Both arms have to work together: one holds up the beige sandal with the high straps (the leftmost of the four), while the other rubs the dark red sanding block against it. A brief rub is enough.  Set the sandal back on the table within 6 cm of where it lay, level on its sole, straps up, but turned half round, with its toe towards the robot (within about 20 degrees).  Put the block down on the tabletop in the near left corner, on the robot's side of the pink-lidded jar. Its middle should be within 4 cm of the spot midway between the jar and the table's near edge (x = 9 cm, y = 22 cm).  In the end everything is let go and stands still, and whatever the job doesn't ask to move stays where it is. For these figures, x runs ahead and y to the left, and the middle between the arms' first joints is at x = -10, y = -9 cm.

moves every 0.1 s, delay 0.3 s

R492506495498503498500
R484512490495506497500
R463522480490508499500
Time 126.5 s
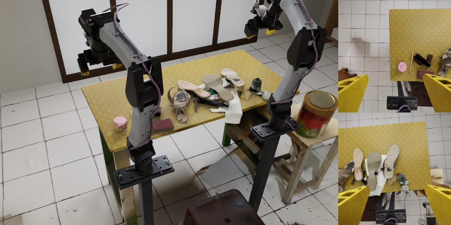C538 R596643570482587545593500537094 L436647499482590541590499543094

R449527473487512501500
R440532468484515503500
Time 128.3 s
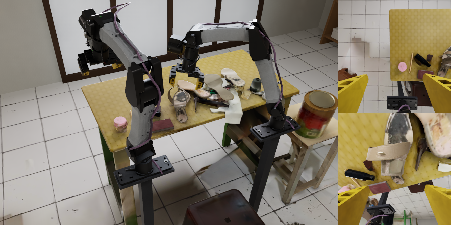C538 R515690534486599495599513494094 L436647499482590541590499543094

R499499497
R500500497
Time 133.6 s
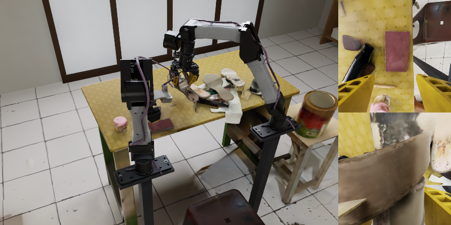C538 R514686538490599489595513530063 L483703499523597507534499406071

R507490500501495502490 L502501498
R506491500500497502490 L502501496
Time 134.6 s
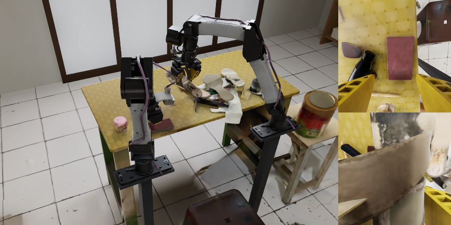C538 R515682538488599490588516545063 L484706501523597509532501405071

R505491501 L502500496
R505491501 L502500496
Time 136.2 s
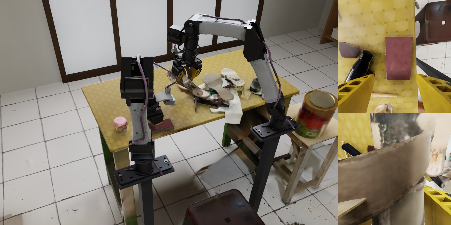C538 R516681538487599490587516546063 L485706500523597507533500405073

R502496500 L506510510506500499500
R502496500 L505514509505500499500
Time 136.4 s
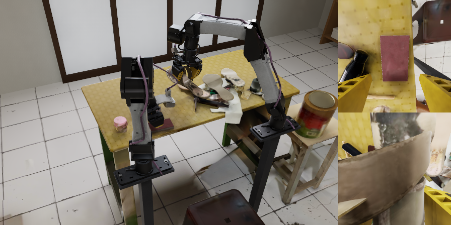C538 R516681539487599490587516546063 L485708498523597505532497405082

R502497500 L504516507503500499500
R501497499 L503515506
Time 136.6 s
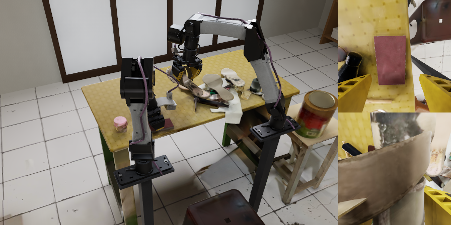C538 R516680539487599490587516546063 L486710497523597505531498405082

R501497500 L502511508503500499500
R501497500 L502509507503500499500
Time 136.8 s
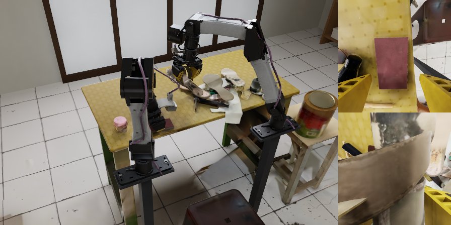C538 R516680539487599490587517546063 L487712497523597506531499405082

R501497500 L502508506
R501497500 L502507504
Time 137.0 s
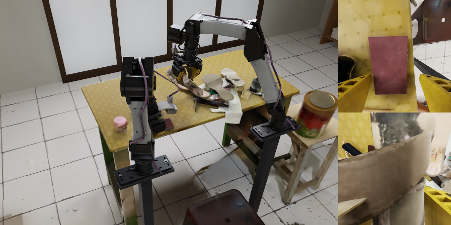C538 R516680539487599490587516546063 L487715497523597505531498405082

R501497499 L502505504
R501497500 L502504503
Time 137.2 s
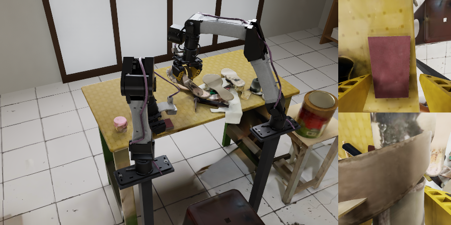C538 R516680539487599490587516546063 L487717497523597506531498405082

R501497500 L502504503501500500460
R501498500 L502504502501500500460
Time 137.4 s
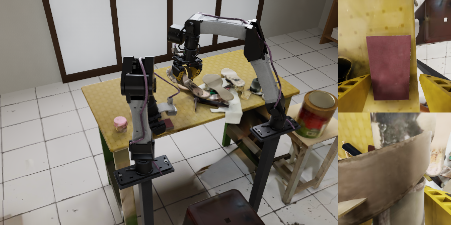C538 R516680539487599490587517546063 L487717497523597506531498405082

R501498500 L501503500500500500460
R501498500 L501503500500500500460
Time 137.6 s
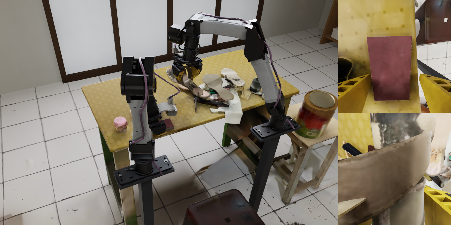C538 R516680538487599490587517546063 L487717498523597507531499405073

R501498500 L501504500500500500460
R501498500 L501503501500500500460
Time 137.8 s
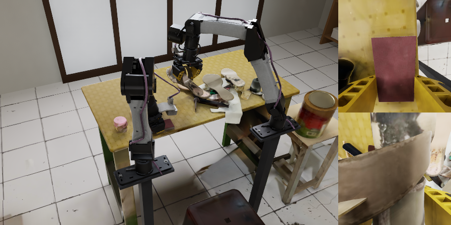C538 R516680538487599490587517546063 L487717498523597507531500405054

R501498500 L502490496498500499490
L503477491495500498490
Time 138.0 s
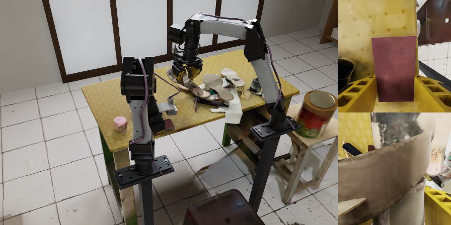C538 R516680538487599490587517546063 L487717498523597507531500405054

L510453508507495495490
L516431530521491492490
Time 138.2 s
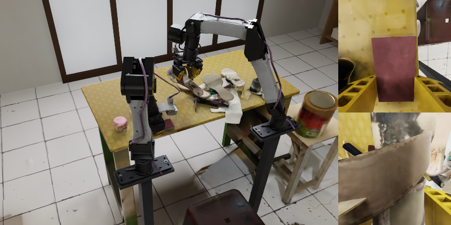C538 R516680538486599490587517546063 L488717498523597507531499405054

L525432537532480487490
L530443533534472484490
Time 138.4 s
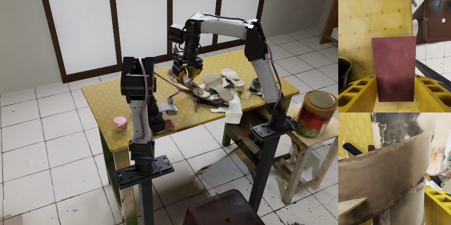C538 R517680538486599490587517546063 L488715497524597504531497405054

L533458525533465480490
L531462526534460477490
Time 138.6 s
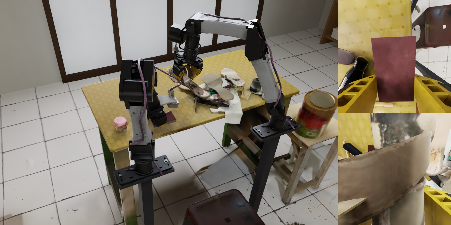C538 R517680538486599490587517546063 L490706500526595516536506407054

L531457530536456472490
L533448534539454467490
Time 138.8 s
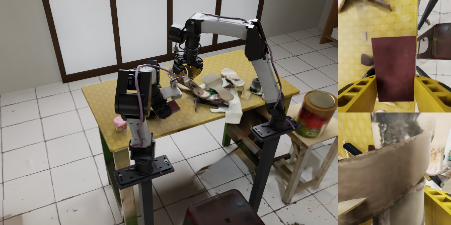C538 R517680538486599490587517546063 L495698502530589534546518413054

L534442533540454462490
L533437531540453458490
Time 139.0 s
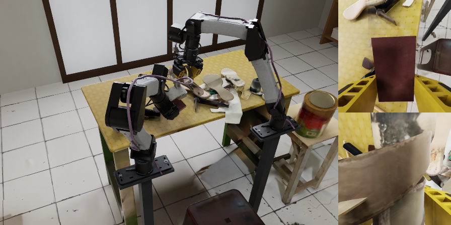C538 R517680538486599490587517546063 L502697502531581549560523423054

L537441528536457455490
L543445524532462453490
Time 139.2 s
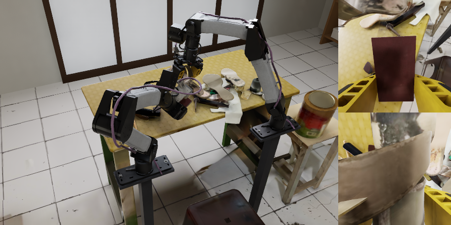C538 R517680538486599490587517546063 L509694503531570564573526437054

L531467531525469463490
L518484539519474473490
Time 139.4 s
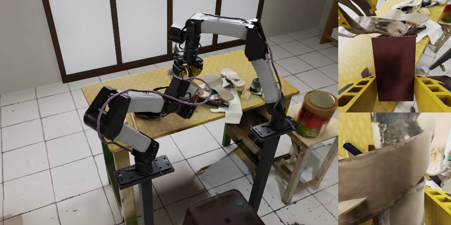C538 R517680538486599490587517546063 L518690504529556578585522452054

L504485542515480480490
L501479538514486484490
